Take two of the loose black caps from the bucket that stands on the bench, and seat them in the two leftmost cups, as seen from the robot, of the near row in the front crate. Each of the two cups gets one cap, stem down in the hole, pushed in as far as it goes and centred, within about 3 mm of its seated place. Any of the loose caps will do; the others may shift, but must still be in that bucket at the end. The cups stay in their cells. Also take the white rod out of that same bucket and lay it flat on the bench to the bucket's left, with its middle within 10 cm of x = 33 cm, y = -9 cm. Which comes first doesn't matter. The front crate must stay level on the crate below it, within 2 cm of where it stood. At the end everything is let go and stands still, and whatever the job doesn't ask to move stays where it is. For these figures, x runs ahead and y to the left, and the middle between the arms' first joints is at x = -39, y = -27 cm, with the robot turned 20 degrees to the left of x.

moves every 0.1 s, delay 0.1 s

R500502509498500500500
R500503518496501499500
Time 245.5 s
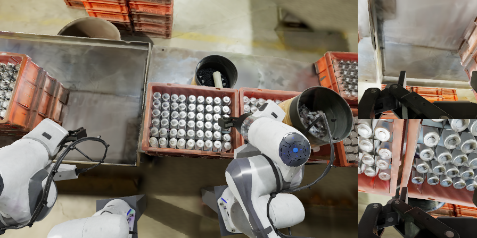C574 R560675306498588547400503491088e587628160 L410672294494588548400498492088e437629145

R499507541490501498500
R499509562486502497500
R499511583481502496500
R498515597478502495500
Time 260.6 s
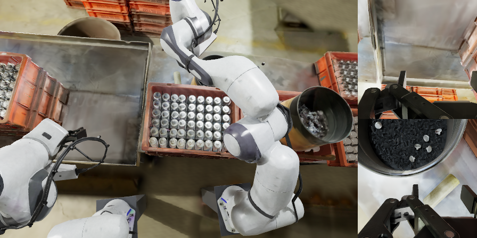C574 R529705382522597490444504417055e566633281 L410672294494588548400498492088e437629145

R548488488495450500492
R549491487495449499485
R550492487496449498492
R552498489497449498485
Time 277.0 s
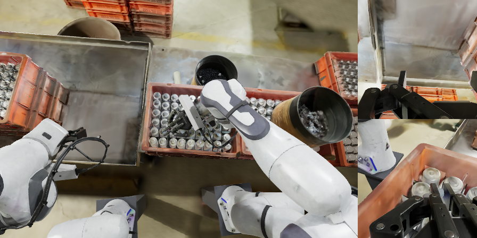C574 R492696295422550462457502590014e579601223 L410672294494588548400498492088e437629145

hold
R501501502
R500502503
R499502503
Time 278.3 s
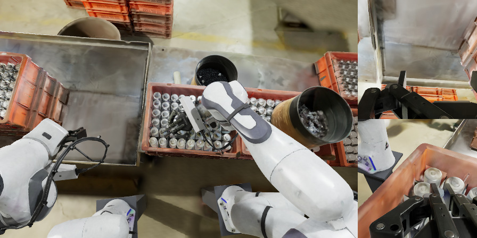C574 R493697294422550463458501591014e579601221 L410672294494588548400498492088e437629145

R499498501
hold
hold
hold
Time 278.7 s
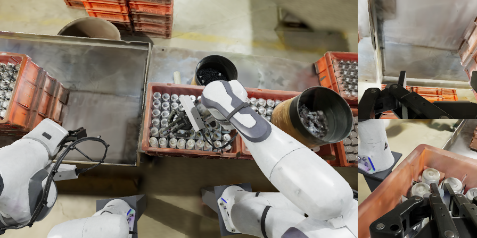C574 R492696295421550463458500591014e579601222 L410672294494588548400498492088e437629145

hold
R491499492
R482500486
R473501480
R468503477
R473508480
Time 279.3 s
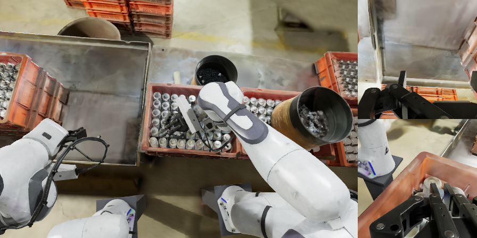C574 R487695292421548462456500590014e578601221 L410672294494588548400498492088e437629145

R480512484
R490511491500502497490
R497509496500502498490
R499507499500502498490
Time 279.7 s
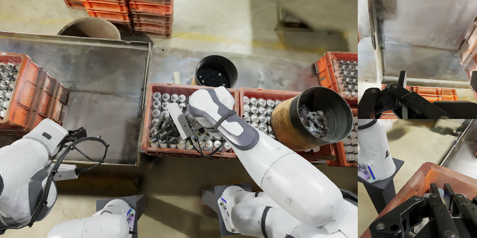C574 R481697287422548461455500589014e577602221 L410672294494588548400498492088e437629145

R500506499
R500505499
R500504499
R500504498
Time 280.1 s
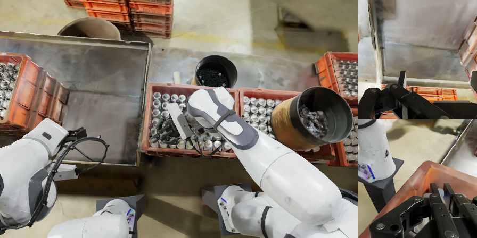C574 R481698288422549462456500590014e577602221 L410672294494588548400498492088e437629145

R500502498
hold
hold
R501498500
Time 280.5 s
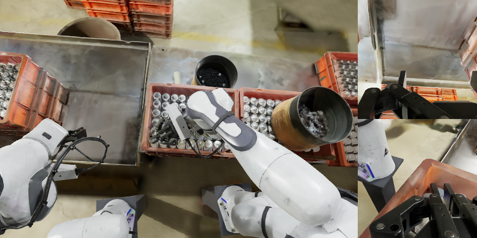C574 R480699287422550462457501590014e577602221 L410672294494588548400498492088e437629145

R502498500
R501498500
R501498499
R501498499
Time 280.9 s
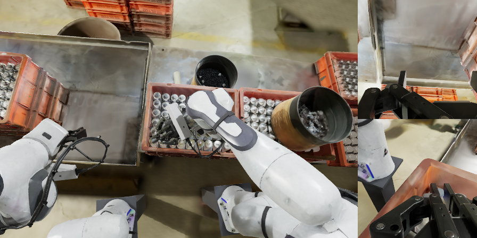C574 R481698288422550462457501590014e577602221 L410672294494588548400498492088e437629145

R501498499
R501498499
R501498499
R501499499
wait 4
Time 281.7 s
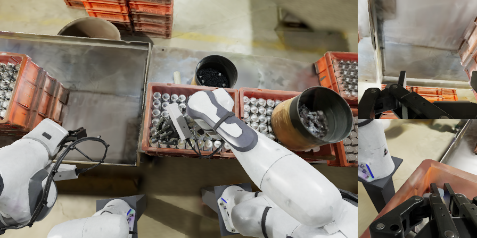C574 R481698287422550462457501590014e577602221 L410672294494588548400498492088e437629145

R500502499
R499503499
R499505499
R498506499
R498505500
R497504501
R497503502
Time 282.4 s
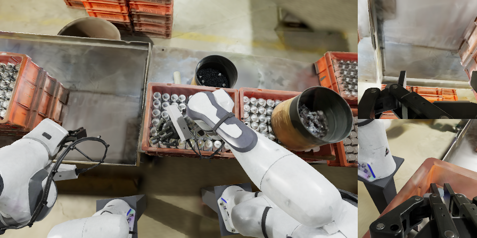C574 R481699286422550462457501590014e577601220 L410672294494588548400498492088e437629145

R497503502
R497503502
R498503502
R498503502
R498503502
R498503501
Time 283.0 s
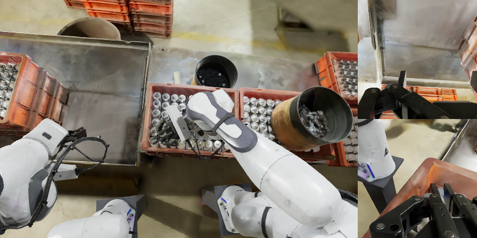C574 R481699287422550463457501590014e577601220 L410672294494588548400498492088e437629145

R498503501
R499503501
R499503501
R499502501
